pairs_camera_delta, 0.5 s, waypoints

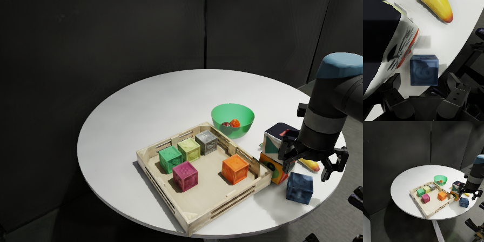R 313 132 606, 5 82 57, 93 17 -32, 78. Camera 555, -5 -82 -57

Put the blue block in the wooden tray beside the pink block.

position x=+2 y=+39 z=+26 rotation rx=-0.1 ry=+0.1 rz=+0.0 grip=+1
